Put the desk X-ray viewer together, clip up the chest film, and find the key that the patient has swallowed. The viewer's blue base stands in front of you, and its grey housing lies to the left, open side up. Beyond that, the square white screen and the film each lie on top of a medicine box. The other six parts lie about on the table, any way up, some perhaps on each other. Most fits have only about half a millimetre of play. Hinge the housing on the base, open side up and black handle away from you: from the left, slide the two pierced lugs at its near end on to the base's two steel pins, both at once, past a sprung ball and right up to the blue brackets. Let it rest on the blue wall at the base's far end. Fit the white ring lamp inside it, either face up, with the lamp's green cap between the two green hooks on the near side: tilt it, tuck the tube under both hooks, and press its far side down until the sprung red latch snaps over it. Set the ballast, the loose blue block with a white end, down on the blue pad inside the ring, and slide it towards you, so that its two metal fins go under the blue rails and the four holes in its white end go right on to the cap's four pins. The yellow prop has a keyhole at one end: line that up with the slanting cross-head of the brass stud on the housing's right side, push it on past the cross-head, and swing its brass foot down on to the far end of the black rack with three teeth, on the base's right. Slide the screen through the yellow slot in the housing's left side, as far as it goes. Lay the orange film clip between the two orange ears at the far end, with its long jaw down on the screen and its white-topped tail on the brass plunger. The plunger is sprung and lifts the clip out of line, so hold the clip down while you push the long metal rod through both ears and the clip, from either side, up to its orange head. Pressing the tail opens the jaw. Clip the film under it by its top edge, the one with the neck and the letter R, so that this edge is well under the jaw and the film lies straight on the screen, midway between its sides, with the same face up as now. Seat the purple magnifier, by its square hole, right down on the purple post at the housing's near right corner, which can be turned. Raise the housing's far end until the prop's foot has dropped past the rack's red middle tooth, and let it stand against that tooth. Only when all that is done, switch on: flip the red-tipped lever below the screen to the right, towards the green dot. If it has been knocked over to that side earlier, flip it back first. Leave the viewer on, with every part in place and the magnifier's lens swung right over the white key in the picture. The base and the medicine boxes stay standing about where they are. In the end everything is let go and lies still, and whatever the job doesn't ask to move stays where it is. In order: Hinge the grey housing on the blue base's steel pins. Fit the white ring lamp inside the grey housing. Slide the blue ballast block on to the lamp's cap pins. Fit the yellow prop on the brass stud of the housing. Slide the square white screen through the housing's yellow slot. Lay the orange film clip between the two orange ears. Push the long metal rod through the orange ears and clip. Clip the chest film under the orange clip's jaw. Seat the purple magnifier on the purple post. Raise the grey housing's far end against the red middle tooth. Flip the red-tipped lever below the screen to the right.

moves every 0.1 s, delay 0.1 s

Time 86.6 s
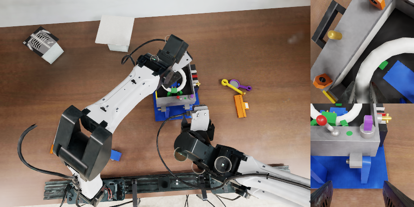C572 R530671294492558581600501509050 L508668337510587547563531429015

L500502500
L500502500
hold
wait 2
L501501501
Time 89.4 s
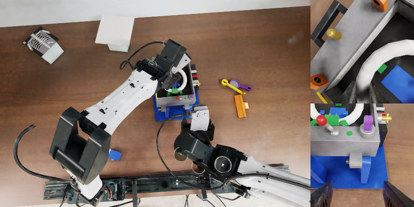C572 R530671294492558581600501509050 L509669337513585551567530432015

L501504498
L501503498
L501503498
L500503499
L500503499
L500503499
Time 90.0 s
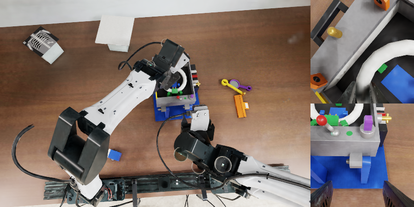C572 R530671294492558581600501509050 L508670337515585550569527433015

L501503499
L501502499
L501502499
L501502499
L501502499
L501502499
L500502499
L500502499
L501502499
L501502499
hold
hold
L500502499
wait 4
L500502496500500499490
L500502493
L499502492500499498490
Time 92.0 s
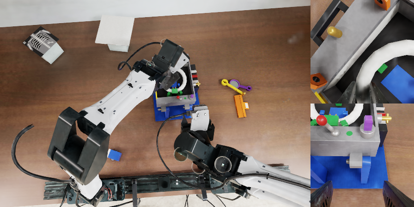C572 R530671294492558581600501509050 L508670337516585550569527433015

L499502490
L499503487499499498490
L500503487
L500503488
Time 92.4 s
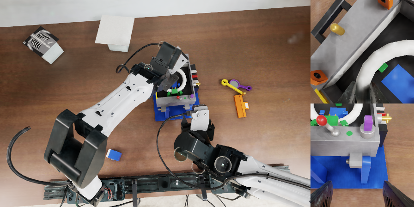C572 R530671294492558581600501509050 L508670336517583552572526435015

L501503489
L501502490
L501502490
L501502491
L501502491
L501502491
L501502491
L502503490
L502504488
L502504488
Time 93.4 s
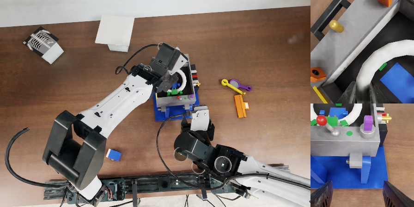C572 R530671294492558581600501509050 L508670336518583552572525435015

L502504489
L502504490498502501490
L502504490498502501490
L502503490498502501490
L502504490498502501490
L502503490498502501490
L502504490498502501490
L502504489
L502504489499502502490
L502504489
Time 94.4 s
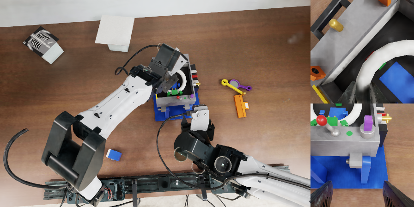C572 R530671294492558581600501509050 L508670335518583552572525436015

L502504489
L502504489
L502504489499502502490
L502504489499502502490
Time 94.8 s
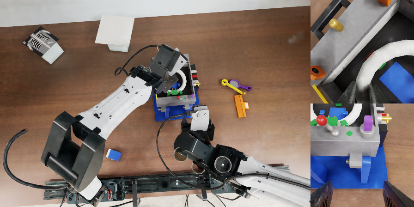C572 R530671294492558581600501509050 L508670335518583553572525436015

L502505489498502502490
L502505490498502502490
L502504490498502502490
L502505489498502502490
L502506488498502502490
L502506488498502502490
L502506488498502502490
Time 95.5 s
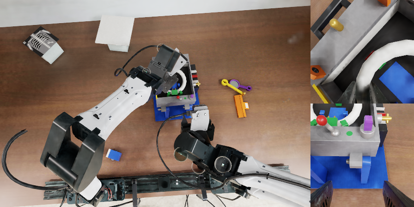C572 R530671294492558581600501509050 L508670335519583553572525436015

L502506489498502502490
L502506488498502503490
L502506489498502503490
L502506489498502503490
L502506489498502503490
L502506489498502503490
L502504491498502502490
L501503493
L501501496499501501490
L501500498
L500498500499500501490
L500497502500500500490
L500496503
L500497502
L500497502
L500497502
L500497502
L500497502
L500497502
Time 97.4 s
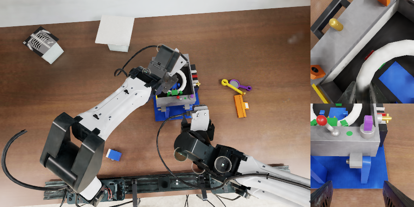C572 R530671294492558581600501509050 L508670335519583553572525436015

L500496503
L500496503
L500496504
L499496504
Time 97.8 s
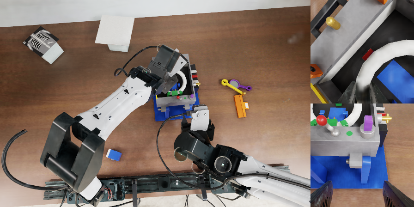C572 R530671294492558581600501509050 L508670334519583552572524435015

L499496504
L500493506501500504490
L501491507500500508490
L501488508501500511490
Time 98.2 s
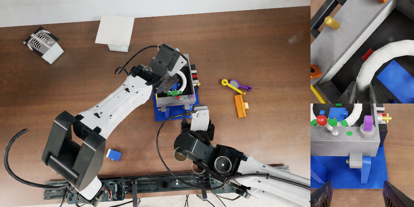C572 R530671294492558581600501509050 L508671335518585550572524434015

L501484509502501513490
L500484509505501510490
L500484509507501507490
L500484508508501505490
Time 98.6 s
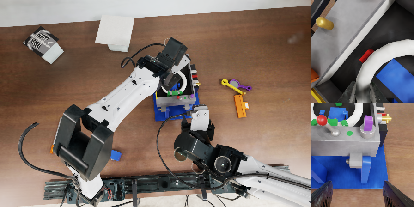C572 R530671294492558581600501509050 L508671335511589544569525432015

L499484508508500504490
L499484508508500504490
L499484508508500504490
L499485508507500503490
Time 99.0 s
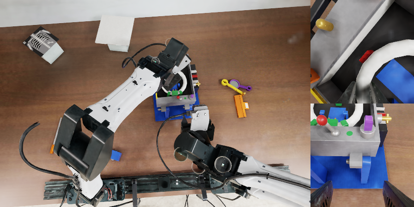C572 R530671294492558581600501509050 L509671335510589545568527432015

L498486508506499502490
L498487507505499501490
L497488507504499500490
L497488507504498500490
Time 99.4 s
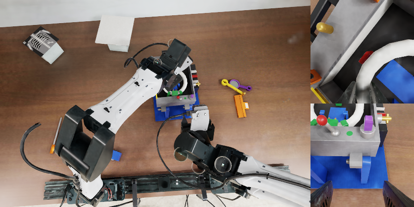C572 R530671294492558581600501509050 L509670335508588547566530431015

L497489507504498499490
L497488507505497502490
L497488507506497504490
L498489508505497503490
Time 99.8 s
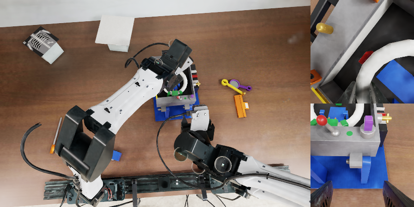C572 R530671294492558581600501509050 L509670335506588548566532432015

L498491508504497501490
L497492508504497500490
L498493508503497500490
L497493508503497500490
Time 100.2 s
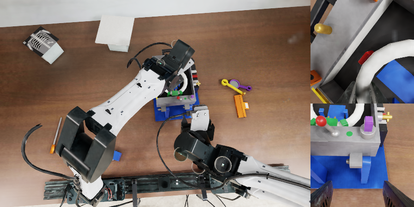C572 R530671294492558581600501509050 L509669334504587549565535432015

L498493508503497499490
L498494508503497499490
L498494508503497499490
L497491508506496501490
L496488508508495504490
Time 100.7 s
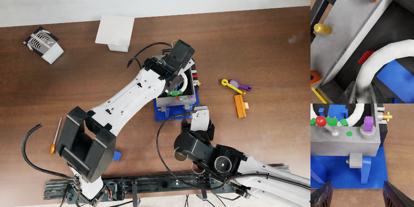C572 R530671294492558581600501509050 L509669334504587549565535432015

L495488508508495504490
L495489508507496502490
L495490508506496501490
L495491508505496500490
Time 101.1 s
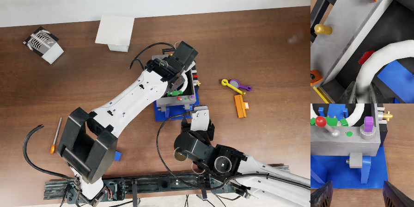C572 R530671294492558581600501509050 L509668334501586551564539434015

L495491508505496500490
L495491508505496500490
L495491508505496500490
L495491508505496500490
L496493508506496501490
L496495508508496503490
L495495508508496502490
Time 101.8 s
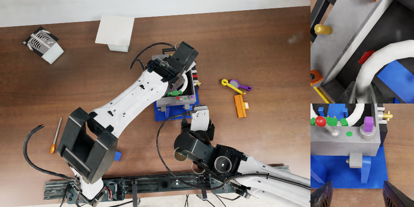C572 R530671294492558581600501509050 L509668334500585552563541434015

L495496507506496502490
L494499504504496501490
L494500503503496500490
L494500503503496500490
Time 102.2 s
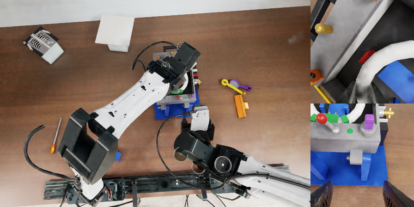C572 R530671294492558581600501509050 L510667336498583555562544435015

L494500503503496500490
L494500503503496500490
L494500503503496500490
L495499504504496500490
L497498505506496500490
L499497506507496500490
L500497506508496500490
L499499504506496499490
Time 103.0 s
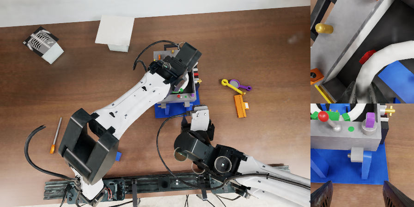C572 R530671294492558581600501509050 L510666336498582558562547437015

L497502502504496499490
L497504500502496498490
L496504500502496498490
L496504500502496498490
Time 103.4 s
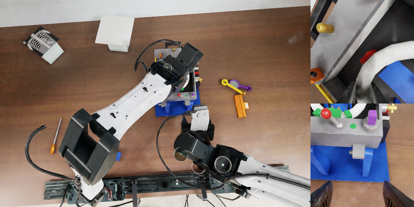C572 R530671294492558581600501509050 L511665338497579561561550438015

L496504500502496498490
L496504500502496498490
L496504499502496498490
L496504499502496498490
L496504499502496498490
L496503499502496498490
L496503499501496498490
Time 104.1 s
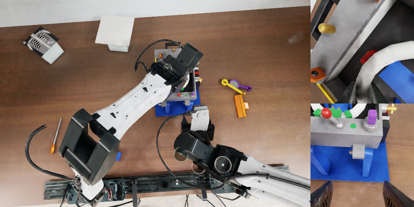C572 R530671294492558581600501509050 L511665338497579561561550438015

L496503499501496498490
L496504501503496496490
L497504503504497495490
L497505505505497493490
L497503505506498492490
L496501504504497492490
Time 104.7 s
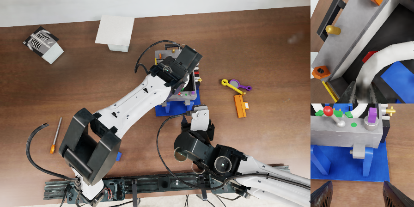C572 R530671294492558581600501509050 L511667339498577564560552439015

L495498501502496492490
L495497500501496493490
L495497500501496493490
L495497500501496493490
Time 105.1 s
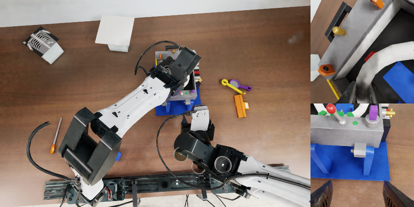C572 R530671294492558581600501509050 L512667340499576565560552440015

L495497500501496493490
L495497500501496493490
L495497500501496493490
L495500500499496492490
L495503500496496492490
L495506500494496492490
L496509500493495491490
L497508500493496492490
L499511500492497492490
L500517496489498492490
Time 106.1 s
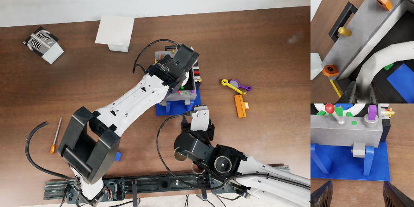C572 R530671294492558581600501509050 L510665342500576565564550442015

L500529488486500495490
L502534485486501496490
L503535485487501496490
L503536484487501496490
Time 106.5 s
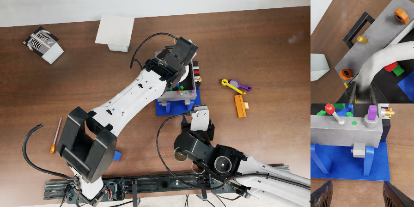C572 R530671294492558581600501509050 L510662344500575566566549444015

L503536484486502496490
L503536484487502496490
L503533486488502497490
L502526487490502497490
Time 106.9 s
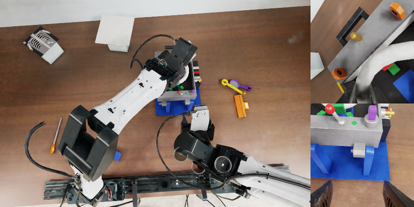C572 R530671294492558581600501509050 L510665343501578563567546442015

L501519489493502498490
L501513492495501499490
L501512492496501501490
L501511492497502501490
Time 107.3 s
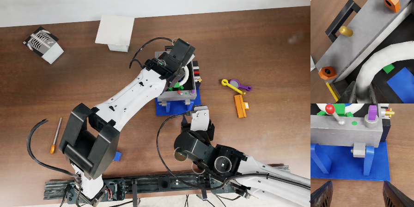C572 R530671294492558581600501509050 L510668342503580560569541440015

L501510492497502501490
L500510493497502502490
L500509493497502502490
L500509493497502502490
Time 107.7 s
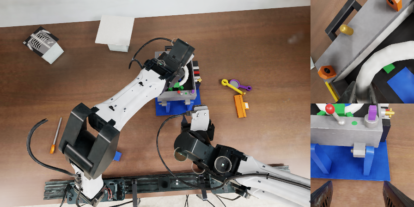C572 R530671294492558581600501509050 L510668342503580559570541441015

L501507495497502506490
L501504497496503511490
L502501501496503514490
L506494508499503515490
L505490509503503511490
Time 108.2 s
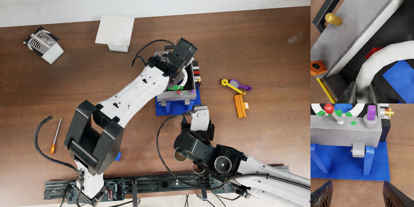C572 R530671294492558581600501509050 L509671340497585552567541437015

L504490509505503508490
L503491508505502506490
L503491508505502505490
L503491508505502505490
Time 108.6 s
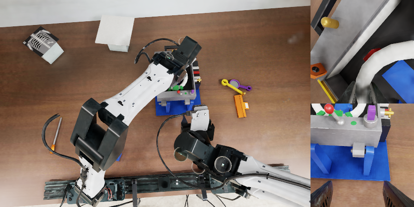C572 R530671294492558581600501509050 L509671340494586551564543436015

L503491508505502504490
L502492507504501503490
L500494505503500502490
L500494504
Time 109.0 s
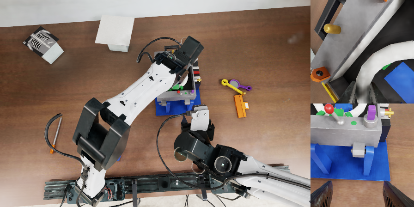C572 R530671294492558581600501509050 L510670341492584554561547436015

L500495502
L500496501
L500496501
L500496501
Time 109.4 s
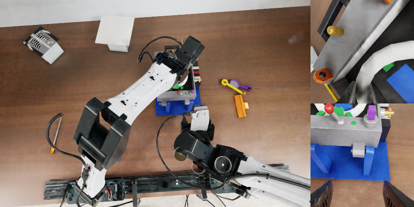C572 R530671294492558581600501509050 L510670342491583555561548437015

L500496501
L500497500
L500497500
L500497500
L500497500
L500497500
L500497500
L500497500
L501497500
L501497500
L501498500
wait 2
L499501498501500496490
L499503497502500493490
L498505492501501492490
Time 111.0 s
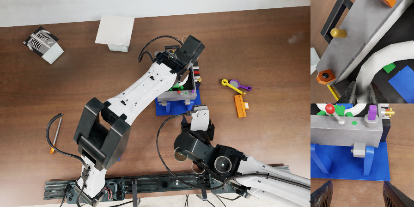C572 R530671294492558581600501509050 L510669343492582556561549437015

L498506487499501492490
L498507485497501493490
L498507485495500493490
L499506488496500494490
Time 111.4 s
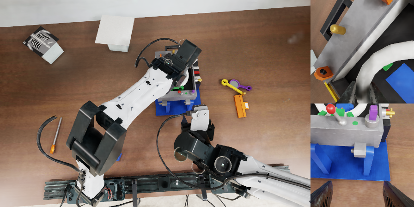C572 R530671294492558581600501509050 L510669342496581558562548438015

L499506491497499495490
L498505492497499496490
L498505493497499496490
L498505493497499496490
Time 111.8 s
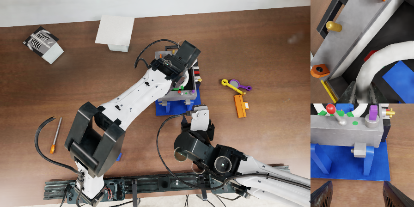C572 R530671294492558581600501509050 L511670340498582558563546437015

L499505493497499496490
L499504495498499497490
L499503496
L500503497
